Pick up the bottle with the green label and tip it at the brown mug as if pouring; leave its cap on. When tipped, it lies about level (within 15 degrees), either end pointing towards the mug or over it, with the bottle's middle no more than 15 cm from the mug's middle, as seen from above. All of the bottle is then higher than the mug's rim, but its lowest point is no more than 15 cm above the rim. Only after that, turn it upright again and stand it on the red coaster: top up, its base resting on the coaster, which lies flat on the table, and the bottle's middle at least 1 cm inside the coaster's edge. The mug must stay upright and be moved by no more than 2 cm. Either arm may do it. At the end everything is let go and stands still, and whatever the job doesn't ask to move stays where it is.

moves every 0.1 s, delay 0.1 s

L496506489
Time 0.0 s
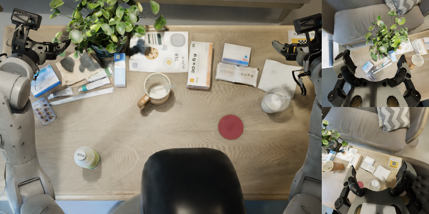C580 R590786354475558578596503529121e602796242 L418778352519559578597502474121e409790239

L492512479501500500500
L489517472501500499500e483505459
L488519470501501499500e481502454
L486521468
L491514479
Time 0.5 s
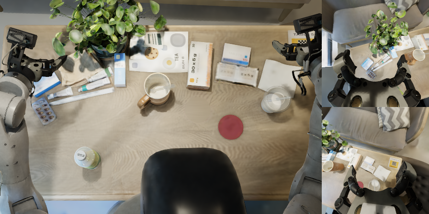C580 R590786354475558578596503529121e602796242 L413786339521557579596502473121e405793223

L493512479501500499500
L492514474503501499500e497502461
L490520468501501499500e499501455
L492515478
L493513479501501499500
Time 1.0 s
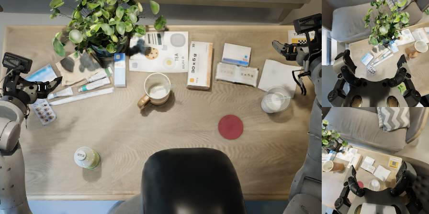C580 R590786354475558578596503529121e602796242 L410793327523556580596502472121e405794207

L493515474502502499500
L490521468501501499500
L494513479
L494513479500501499500
L495515473502503499500
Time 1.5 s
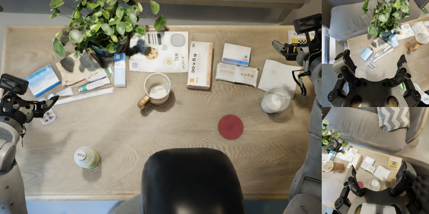C580 R590786354475558578596503529121e602796242 L407799316527552581595502468121e410795194

L492521468501502498500
L494514478
L494513479501502498500
L496516473502504498500
L493522468501503498500e507488470
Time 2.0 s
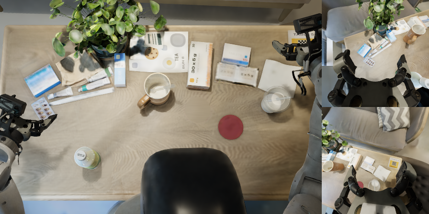C580 R590786354475558578596503529121e602796242 L406806304532549581593501463121e415794183

L495514479e498486476
L496517477500503499500
L498517473502506499500
L496523468501505498500e504486478
L496514479e494483481
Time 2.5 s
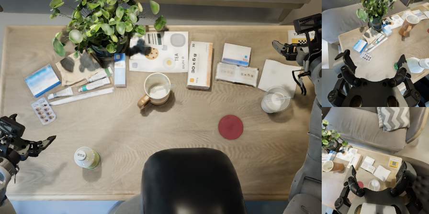C580 R590786354475558578596503529121e602796242 L404814290541544580589500455121e417788172

L500517477500504499500
L504518473502508498500
L504525466500509497500e469455481
L503519476499506499500e476467489
L506520476499508499500
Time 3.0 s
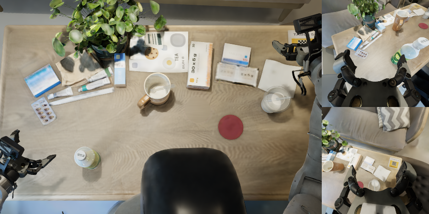C580 R590786354475558578596503529121e602796242 L405821279549540577584499446121e409775164

L511519473502511497500
L509521472502511497500e482483504
L514521473502513497500e477483509
L516520475502514497500
L513516481501511497500
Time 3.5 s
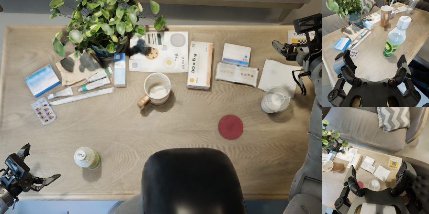C580 R590786354475558578596503529121e602796242 L412830265568533566570499428121e400766166

L512512487501510498500e477486517
L513509491502509498500e475484520
L513509489500509498500
L510508490500507499500
L507505495501505499500e487492515
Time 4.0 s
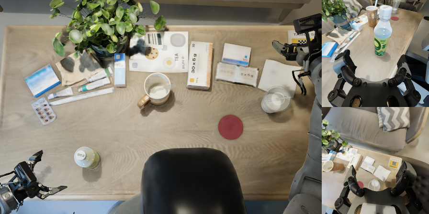C580 R590786354475558578596503529121e602796242 L418835260578529555558499419121e391762173

L504503498501503499500e486489514
L504504495499504500500
L505504495500504500500
L506503497501504499500
L506503498501504499500e493497512
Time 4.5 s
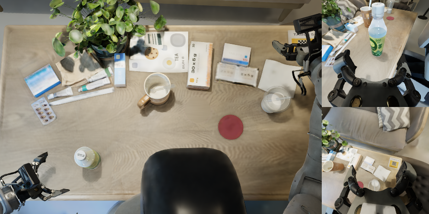C580 R590786354475558578596503529121e602796242 L421836259582527551553500415121e387760178

L505502498501503500500e492495512
L503501498
hold
hold
hold
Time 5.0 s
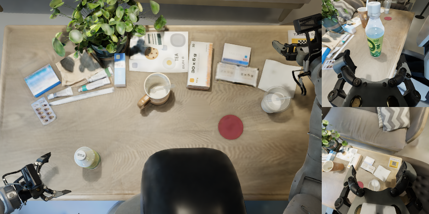C580 R590786354475558578596503529121e602796242 L422837258583526549551500414121e386760181

L511504507
L521509513
L528509518
L530509520
L530507520e504516509
L528505518e502513510
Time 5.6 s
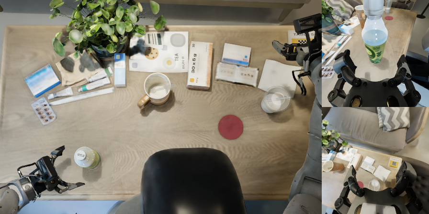C580 R590786354475558578596503529121e602796242 L434842266583527549551500414121e388766182

L525505514
L518503511500501499469
L512501508500500499469
L506500505500500500460
L503500502500500500460
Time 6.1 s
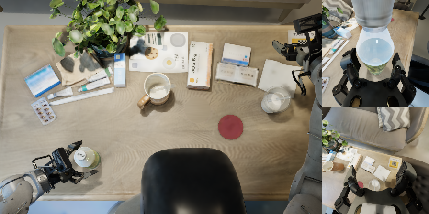C580 R590786354475558578596503529121e602796242 L442843271583526548550500413084e389771184

L501500501500500500460
L500500500500500500460
L500500500500500500460
L500500501500500500460
L500492501
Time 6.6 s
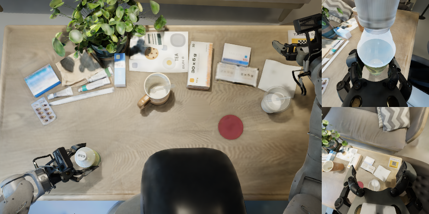C580 R590786354475558578596503529121e602796242 L442843271583526548550500413069e389769184

L500484500
L502471502
L505464505e487472499
L508465507e487474502
L509471507
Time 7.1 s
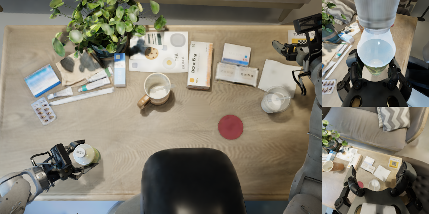C580 R590786354475558578596503529121e602796242 L444830273583526549551500414069e386763183

L505483504
L502493501
L500500500
hold
hold
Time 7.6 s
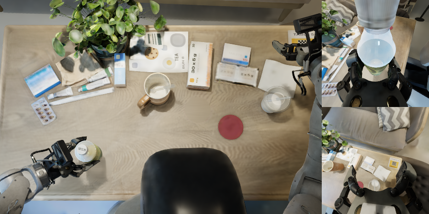C580 R590786354475558578596503529121e602796242 L446826274583526548550500413069e384760183

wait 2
L507496504
L515492509
L525488513
L530487516
L525488512
L525488513
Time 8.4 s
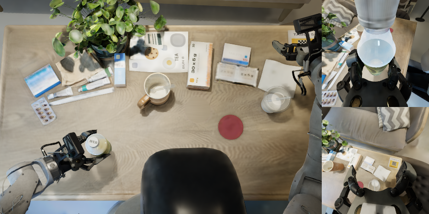C580 R590786354475558578596503529121e602796242 L456822280583527548550500413069e385763186

L528489515
L533486517
L521490511
L521491511
L526492515
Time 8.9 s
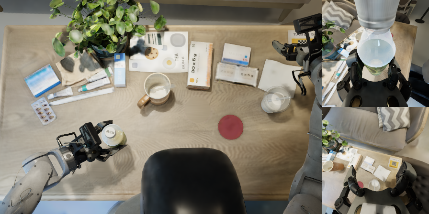C580 R590786354475558578596503529121e602796242 L468818287583528548550500414069e387770190

L530488516
L531488516
L532490517
L525491513
L524491513497499496490
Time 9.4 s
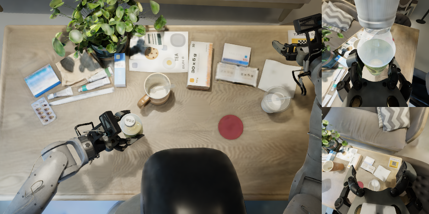C580 R590786354475558578596503529121e602796242 L481815294583527548550500413069e391779196

L528492515492497494490
L530491516488496492490
L529492515486495490490
L526493514485495490490
L524495512484495490490
